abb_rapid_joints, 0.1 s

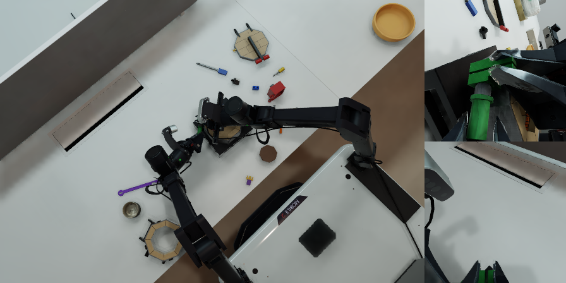R joints 34 116 79 9 -5 -4, 480 31 118, 67 56 -48, 64 -77 0, 14. L joints -11 120 75 4 64 -24, 443 62 90, 15 -94 -29, -38 -33 86, 25. Camera 204 200 1200, 17 -13 -98, -69 -73 -2
T_ROB_R: MoveAbsJ [33.9,115.6,79.1,9.4,-4.7,-4.2], vmax, fine, tool0;
T_ROB_R: g_MoveTo 13.8;
T_ROB_L: MoveAbsJ [-11.0,120.2,75.2,4.1,63.7,-23.8], vmax, fine, tool0;
T_ROB_L: g_MoveTo 25.4;

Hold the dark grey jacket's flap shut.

T_ROB_R: MoveAbsJ [34.1,115.7,79.2,8.9,-5.6,-4.4], vmax, fine, tool0;
T_ROB_R: g_MoveTo 0.0;
T_ROB_L: MoveAbsJ [-11.8,118.3,63.6,32.6,57.9,-40.1], vmax, fine, tool0;
T_ROB_L: g_MoveTo 26.4;
